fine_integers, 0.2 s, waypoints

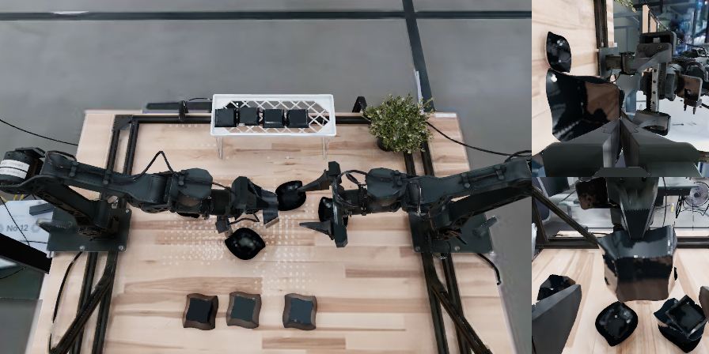R -11 -76 239, -1 97 -26, 100 1 0, 79. L -9 15 245, 4 -95 -32, -2 -32 95, 1. Camera -303 10 1049, 41 0 -91, 0 -100 0
-1110,-7641,23866,-13913,-13984,-10671,7940,-923,1503,24500,18966,46,529,111

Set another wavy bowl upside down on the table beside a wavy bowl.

-1109,-7653,23825,-13928,-13999,-10645,7980,-1921,1221,25687,17813,-869,1030,0
